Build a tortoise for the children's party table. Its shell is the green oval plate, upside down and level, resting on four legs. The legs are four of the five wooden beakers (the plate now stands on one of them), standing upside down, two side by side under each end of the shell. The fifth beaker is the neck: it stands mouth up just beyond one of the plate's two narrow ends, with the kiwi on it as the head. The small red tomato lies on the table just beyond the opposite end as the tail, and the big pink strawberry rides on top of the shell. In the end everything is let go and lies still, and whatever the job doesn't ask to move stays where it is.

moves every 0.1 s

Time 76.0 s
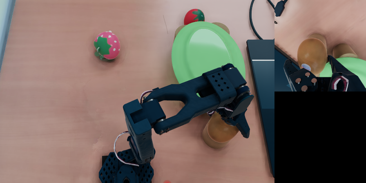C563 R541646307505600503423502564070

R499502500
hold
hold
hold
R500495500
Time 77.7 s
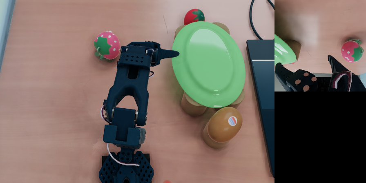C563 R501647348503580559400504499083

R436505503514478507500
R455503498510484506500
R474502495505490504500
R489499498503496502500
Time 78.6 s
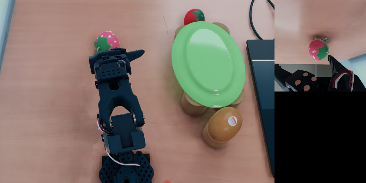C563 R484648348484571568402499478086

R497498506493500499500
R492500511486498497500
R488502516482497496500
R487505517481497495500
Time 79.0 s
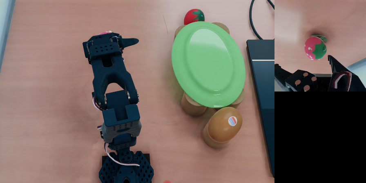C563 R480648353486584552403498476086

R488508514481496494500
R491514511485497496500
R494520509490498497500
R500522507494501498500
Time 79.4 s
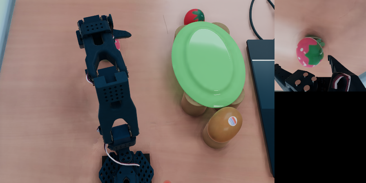C563 R477655357489593534404499473086

R505519506498503499500
R507512504500503500495
R506506503500502500495
R504503502499501500460
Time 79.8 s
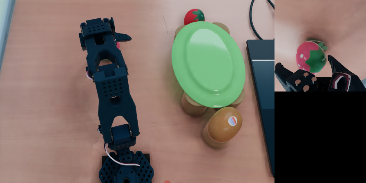C563 R478659359490594534403499475077

R503503500499501500460
R502502500499501500460
R501501500500500500474
R502502499499500500479
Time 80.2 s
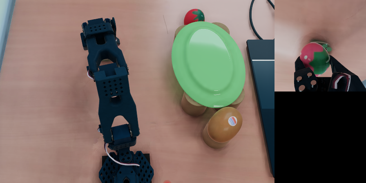C563 R478659359490593534403499476050

R501501500499500500479
R501501500499500500479
R500490500
R500479501
R499473502
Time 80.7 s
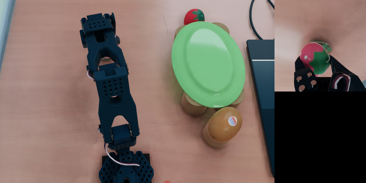C563 R479655358491595531403499476050

R499473501503499501490
R499482501503500501490
R500492501
R500496501
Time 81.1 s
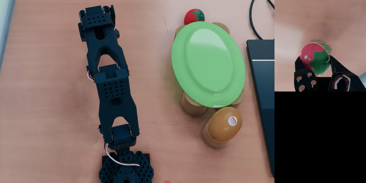C563 R479651359490594532403499476049

R500495501
R500496501
R500496501
R500497501
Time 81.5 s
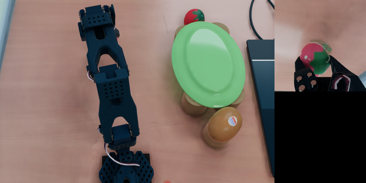C563 R479650359490594533403499476049

hold
hold
hold
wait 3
R508498501500502500490
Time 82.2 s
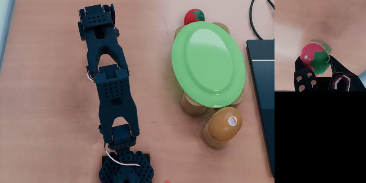C563 R479650359490594533403499476049

R515496504501505500490
R534492506501513500490
R548489507501519500490
R558485504501523500490
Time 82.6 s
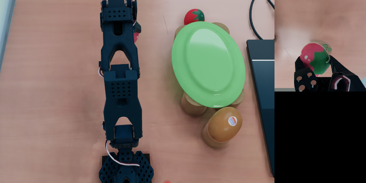C563 R494645361498593536400499497049

R561486498500523500490
R563487491501524500490
R561486486501524499490
R558487478500524500490
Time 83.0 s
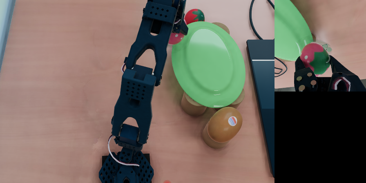C563 R520638356511592536406499533049

R556487474501524499490
R543497475498519500490
R532504480497514501490
R517514488495508503490
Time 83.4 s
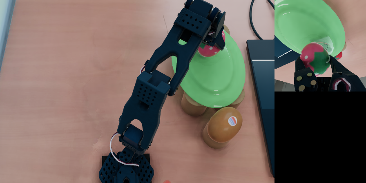C563 R537636347520592532417499556049

R508520495496504503490
R502515499
R500508499
R497504502500498500535
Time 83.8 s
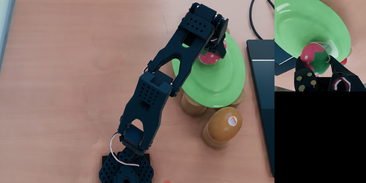C563 R538640346519594528418499557052

R492503505500496500535
R494502504500497500528
R498502502499498500510
R500503500
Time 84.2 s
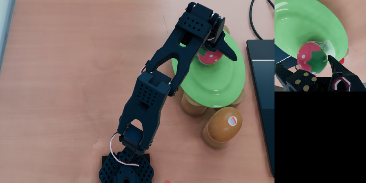C563 R536640347518594529417499555083

R500504500
R499504500
R499504500
R500502500
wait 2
R499494499501500500500
R498487498
R489476493501498499500
R481467488503496498500
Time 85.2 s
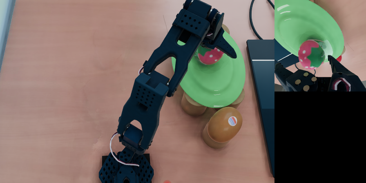C563 R533634345519593531416499554083

R467472479503492498500
R456483471500488500500
R455498465500487500500
R458509461500487500500
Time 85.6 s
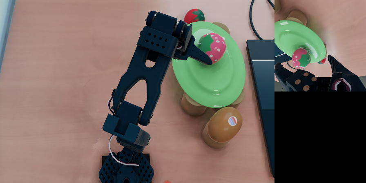C563 R516628333513593535408499539083

R471513471499490500500
R484511482500494500500
R493506492
R498500498
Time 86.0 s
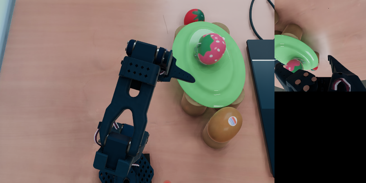C563 R509631326510593536405499531083

hold
hold
hold
hold
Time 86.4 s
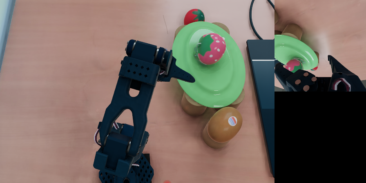C563 R509631326510593536405499531083

hold
hold
hold
hold
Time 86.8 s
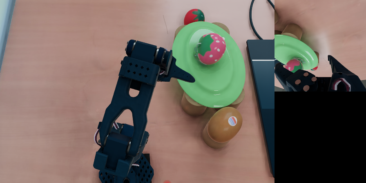C563 R509631326510593536405499531083

hold
hold
hold
hold
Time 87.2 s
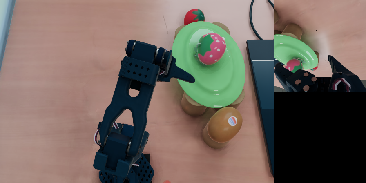C563 R509631326510593536405499531083

done
